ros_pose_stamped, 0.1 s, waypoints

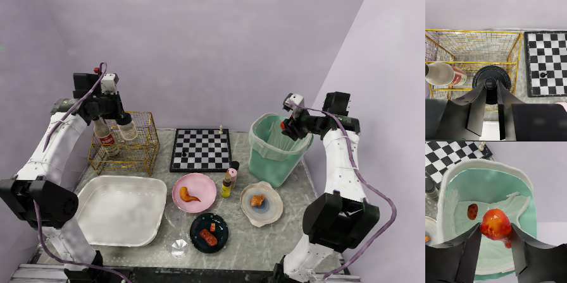R 461 -348 326, 73 49 -48, 68 -59 43, 42. L 508 311 330, 85 0 -52, 0 -100 2, 13. Camera -99 -64 803, 70 0 -71, 3 -100 2
right_pose: {position: {x: 0.4612, y: -0.3477, z: 0.3259}, orientation: {x: -0.732, y: -0.451, z: -0.509, w: 0.022}}
right_gripper: {position: 0.0415}
left_pose: {position: {x: 0.5079, y: 0.3110, z: 0.3297}, orientation: {x: 0.872, y: 0.006, z: 0.489, w: 0.006}}
left_gripper: {position: 0.0132}

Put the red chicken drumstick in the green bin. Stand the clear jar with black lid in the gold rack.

right_pose: {position: {x: 0.4769, y: -0.3517, z: 0.3359}, orientation: {x: -0.717, y: -0.448, z: -0.534, w: 0.019}}
right_gripper: {position: 0.0000}
left_pose: {position: {x: 0.5169, y: 0.3174, z: 0.3349}, orientation: {x: 0.856, y: 0.004, z: 0.517, w: 0.004}}
left_gripper: {position: 0.0000}
